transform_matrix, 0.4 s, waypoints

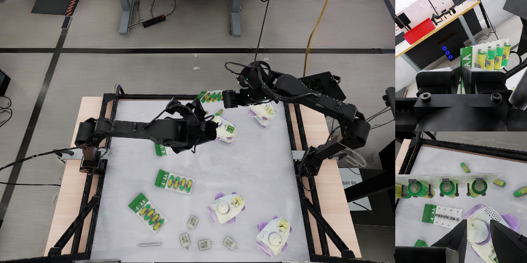R 195 -107 264, 26 58 -77, 38 -80 -47, 20. L 162 17 326, 96 -20 -21, -28 -84 -47, 1. Camera -287 16 1031, 42 0 -91, 1 -100 1
right matrix: 0.887 0.383 0.259 0.195 0.175 -0.797 0.578 -0.107 0.428 -0.467 -0.774 0.264; gripper: 0.020
left matrix: 0.084 -0.277 0.957 0.162 -0.506 -0.840 -0.199 0.017 0.859 -0.467 -0.210 0.326; gripper: 0.001

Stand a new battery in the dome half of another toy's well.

right matrix: 0.880 0.400 0.256 0.225 0.172 -0.771 0.614 -0.093 0.443 -0.496 -0.747 0.265; gripper: 0.018
left gripper: 0.000
